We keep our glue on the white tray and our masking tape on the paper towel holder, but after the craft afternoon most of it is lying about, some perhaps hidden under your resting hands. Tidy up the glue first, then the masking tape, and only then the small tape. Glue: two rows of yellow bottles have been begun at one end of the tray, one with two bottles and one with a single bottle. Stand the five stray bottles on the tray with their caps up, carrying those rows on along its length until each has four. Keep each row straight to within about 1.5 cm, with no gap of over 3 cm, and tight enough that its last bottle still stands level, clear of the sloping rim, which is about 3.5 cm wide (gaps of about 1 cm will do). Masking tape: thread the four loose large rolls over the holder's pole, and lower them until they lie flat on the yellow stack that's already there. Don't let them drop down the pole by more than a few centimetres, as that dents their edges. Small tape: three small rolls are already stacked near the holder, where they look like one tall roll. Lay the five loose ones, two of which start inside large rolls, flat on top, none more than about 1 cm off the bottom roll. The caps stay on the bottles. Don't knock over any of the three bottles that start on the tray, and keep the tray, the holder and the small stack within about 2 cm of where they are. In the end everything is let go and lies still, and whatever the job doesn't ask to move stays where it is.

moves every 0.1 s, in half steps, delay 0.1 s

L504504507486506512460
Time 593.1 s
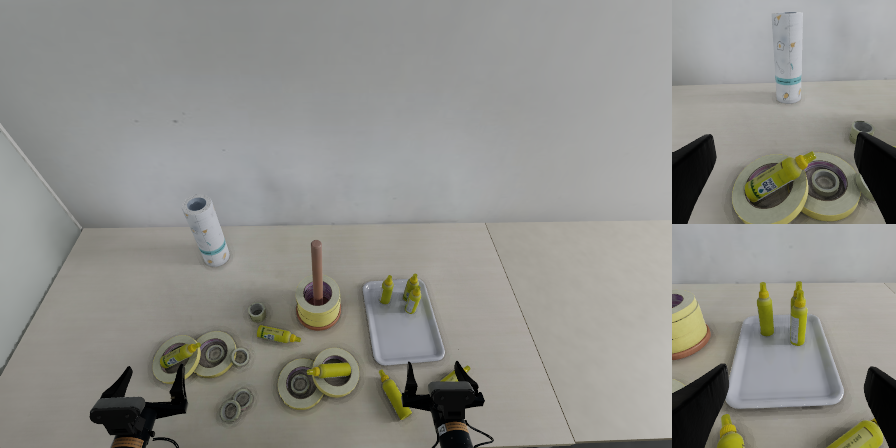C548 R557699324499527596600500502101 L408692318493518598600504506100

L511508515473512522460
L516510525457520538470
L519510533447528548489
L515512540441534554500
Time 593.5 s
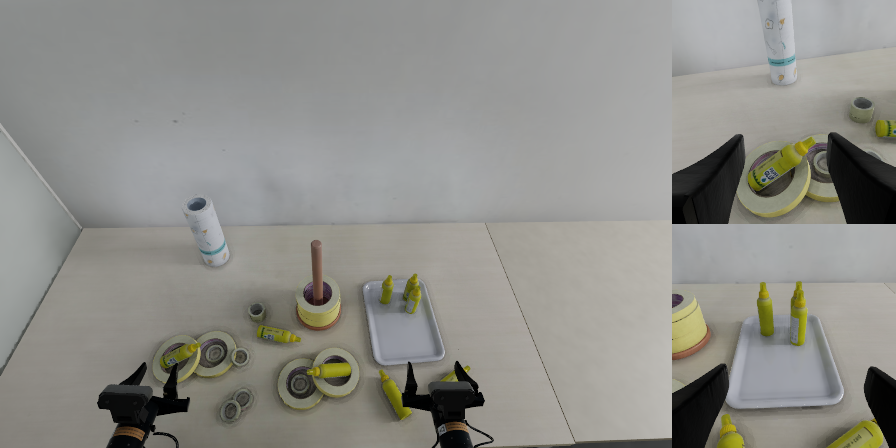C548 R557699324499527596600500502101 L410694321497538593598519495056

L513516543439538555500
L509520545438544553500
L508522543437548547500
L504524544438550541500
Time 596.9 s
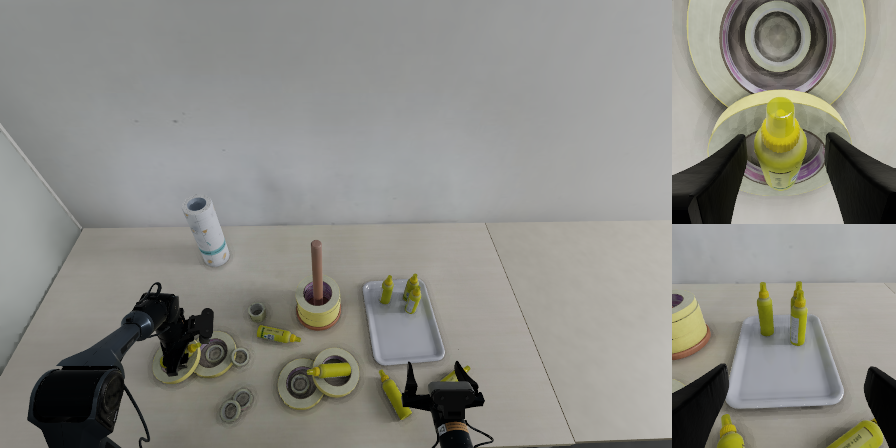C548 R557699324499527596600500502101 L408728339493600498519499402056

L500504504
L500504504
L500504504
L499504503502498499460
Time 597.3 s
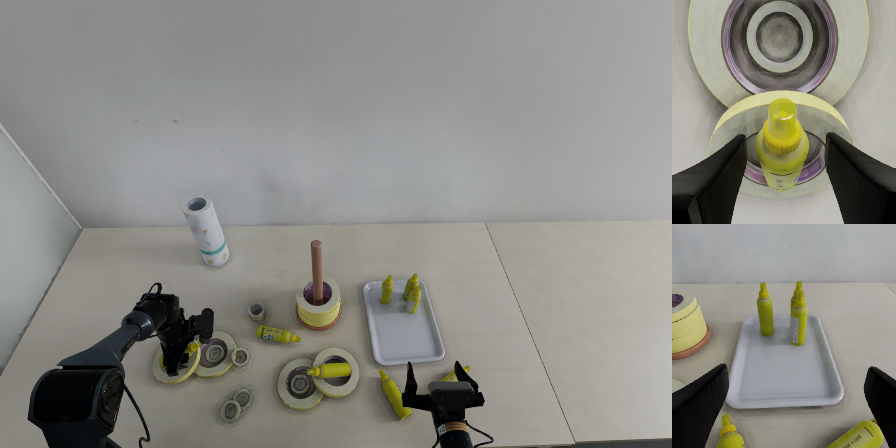C548 R557699324499527596600500502101 L408728340493600498519500402056

L500504500502498499460
L500502500500498500460
L500502500500498500469
L500502500500498500469
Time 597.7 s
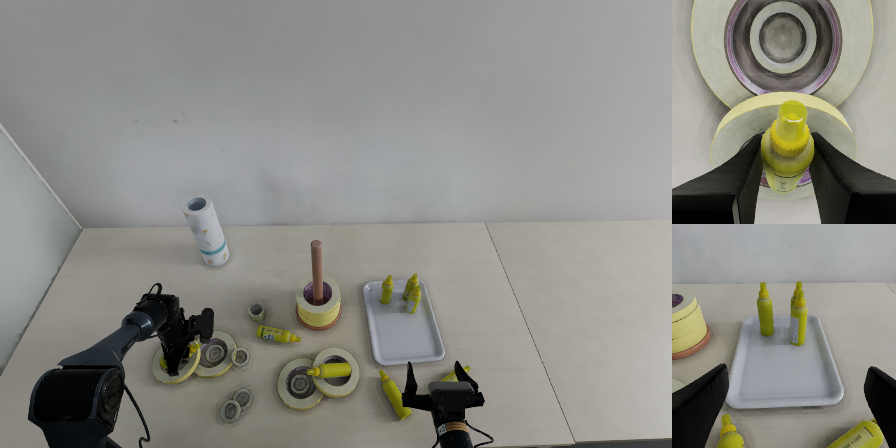C548 R557699324499527596600500502101 L408728340493600499520500402032

L500502500500500500469
L499478498
L499454498
L526420501505496497490
L552390507513492495490
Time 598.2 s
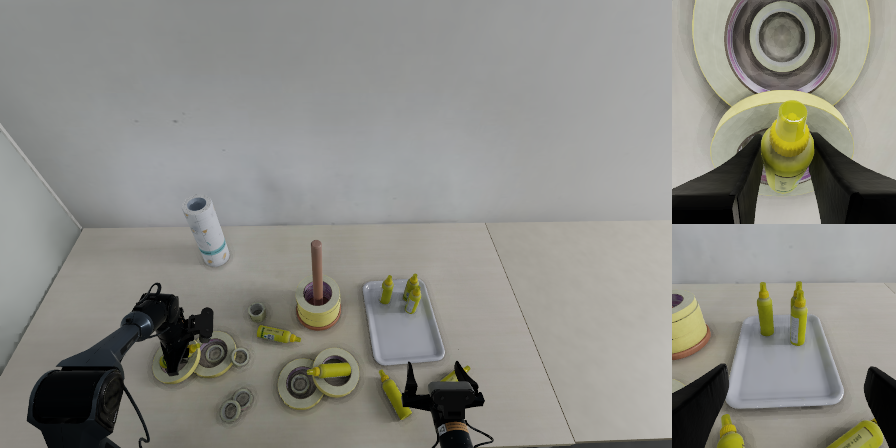C548 R557699324499527596600500502101 L408725340493600499520500402032

L598394512524484489490
L635410512530478483490
L658428512533476477490
L666436515534474474490
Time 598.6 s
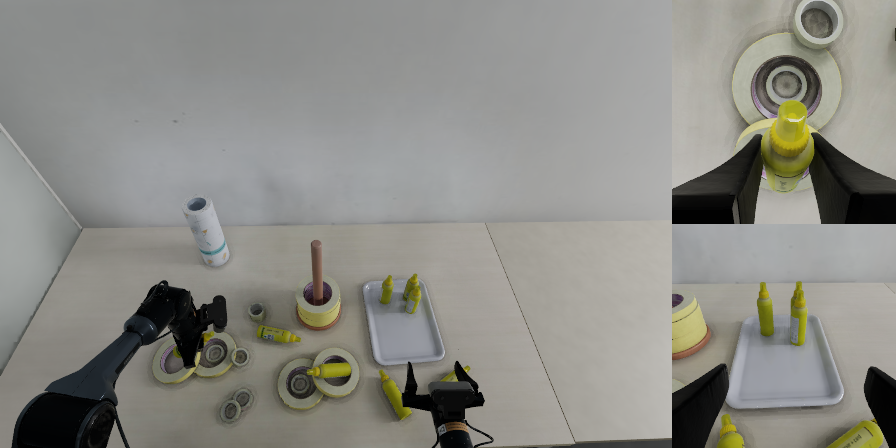C548 R557699324499527596600500502101 L426712341497599511529512405032

L670442517535474469490
L672446521536474466490
L671450523537474463490
L672452525536474462490
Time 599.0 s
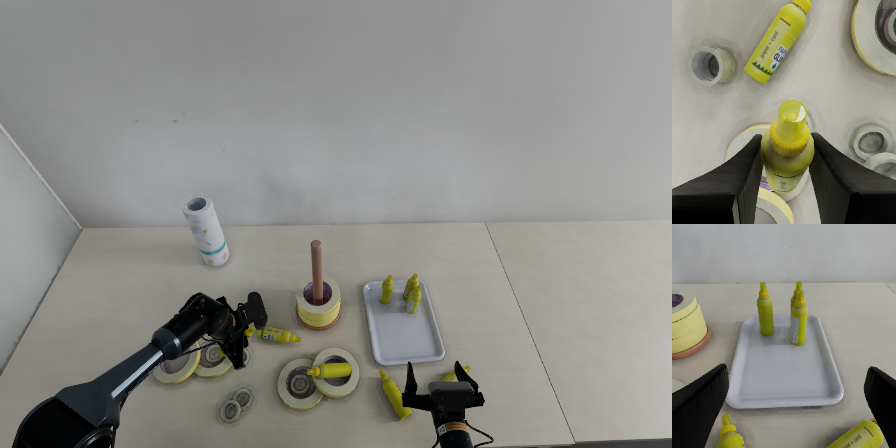C548 R557699324499527596600500502101 L453707342509596528544521413032

L671460528534476458490
L673464527531478457490
L673454518527480455490
L673442506524482452490
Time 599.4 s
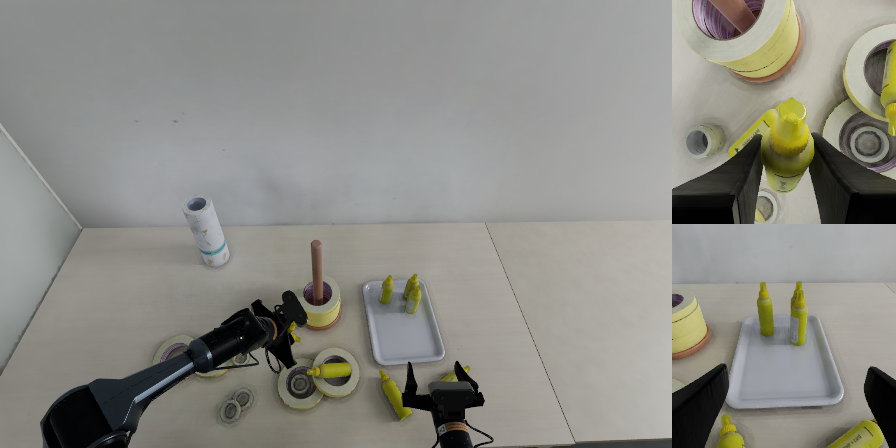C548 R557699324499527596600500502101 L480704344521587544559524423032

L664418502523482451490
L656402500522482449490
L646428535520480454490
L640462571518476462490
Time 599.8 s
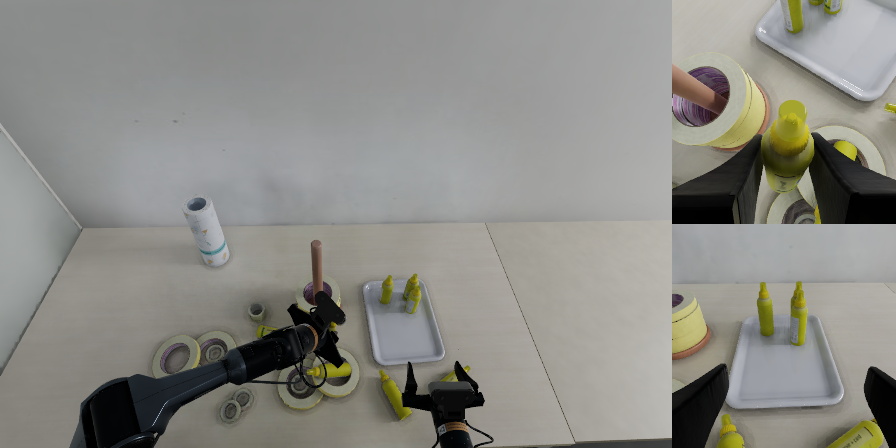C548 R557699324499527596600500502101 L506695345535575556572517432032

L634500592514476467490
L626518599513476470490
L614522590511478471490
L607520580511478471490
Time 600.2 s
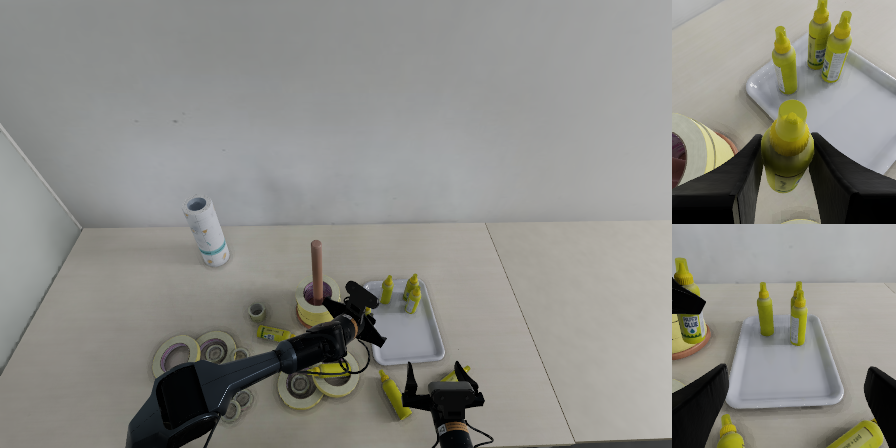C548 R557699324499527596600500502101 L525704360536567565583510445032

L591520568510482474490
L577522560510482476490
L554522548507488484490
L537518541506490490490
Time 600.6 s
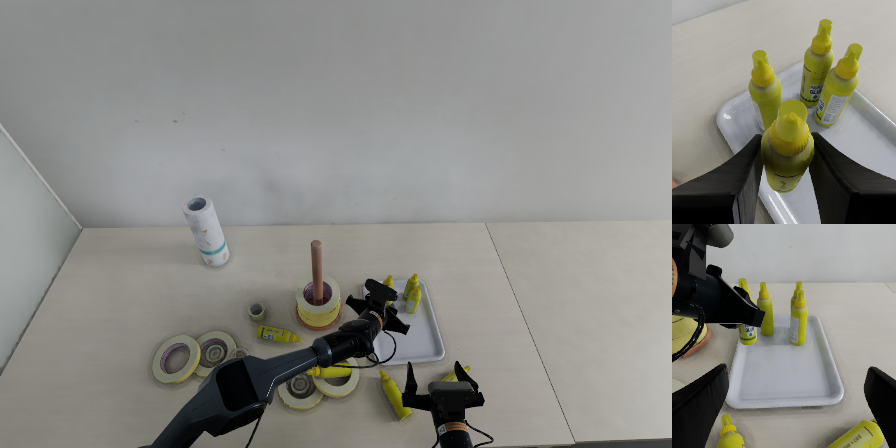C548 R557699324499527596600500502101 L539714370536562570588502453032

L517498527506494494490
L505478518506496494490
L501464513506496494490
L501460511506498494490
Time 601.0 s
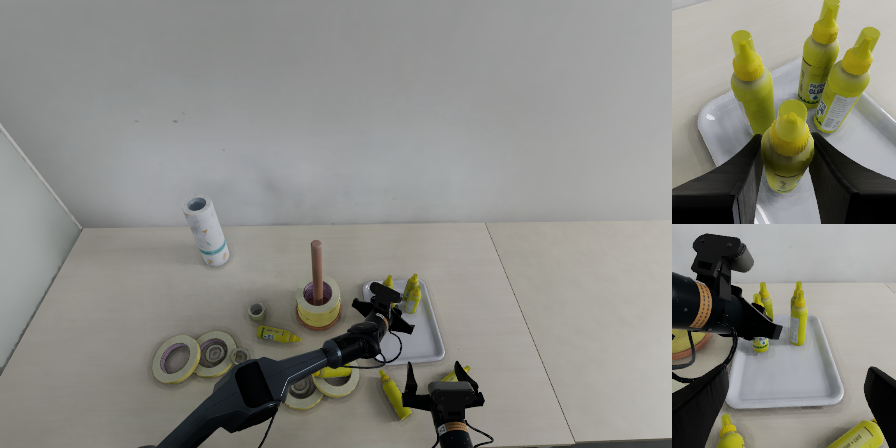C548 R557699324499527596600500502101 L541719372536561570589501454032

L501460511507498496490
L501460511507498496490
L500466509505498497490
L500474504
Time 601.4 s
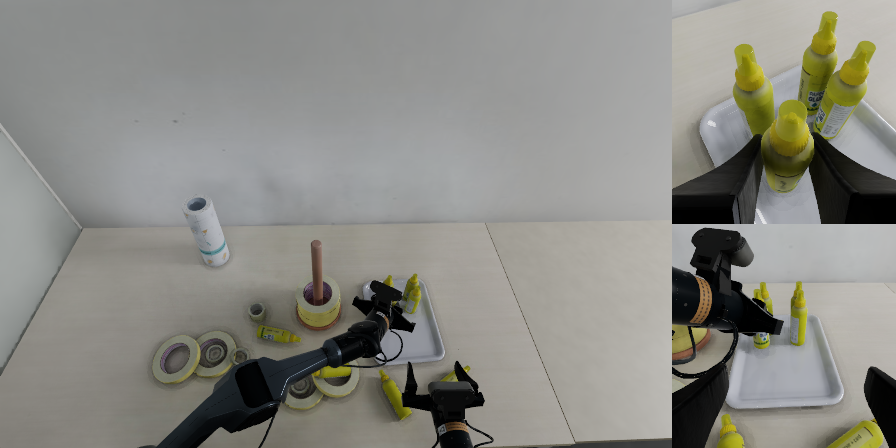C548 R557699324499527596600500502101 L541716373536560572589501454032

L499484503
L500490500
L500496500
hold
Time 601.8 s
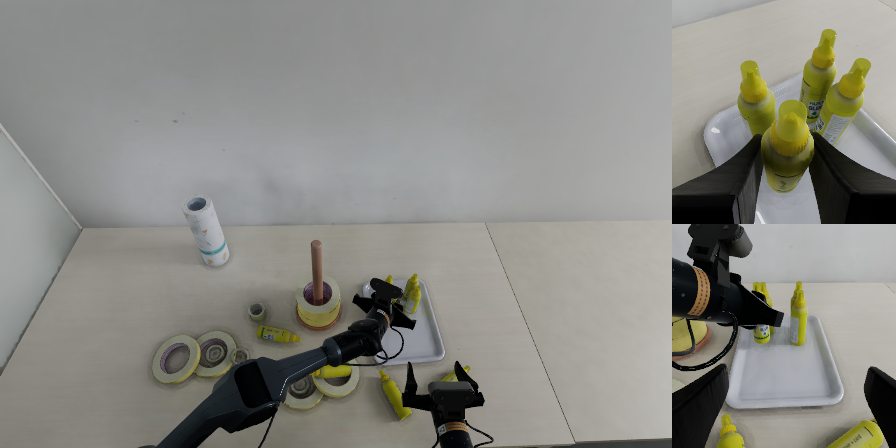C548 R557699324499527596600500502101 L541714373536559572589500455032

hold
hold
L506508510500502496490
L510516522499502494490
L512528521499502494490
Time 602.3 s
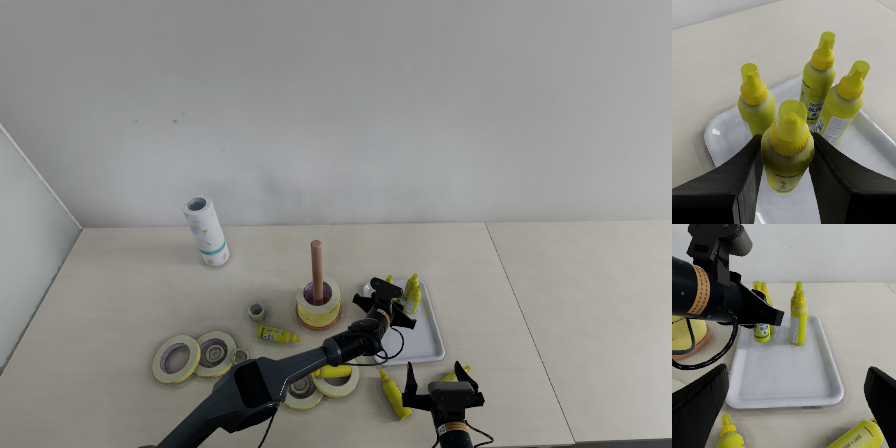C548 R557699324499527596600500502101 L542713374537558573589500455032

L510542517
L507544508
L506538503
L506524503
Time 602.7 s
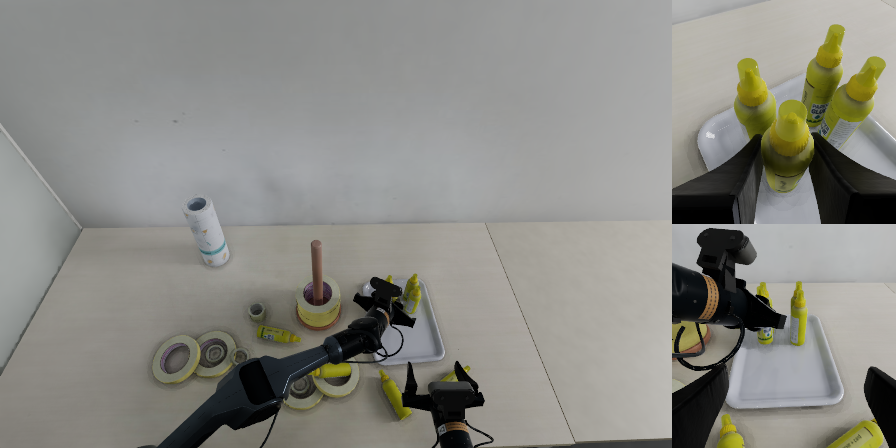C548 R557699324499527596600500502101 L542718376537558572589499455032

L504516503
L504514503
L504516503
L504516503
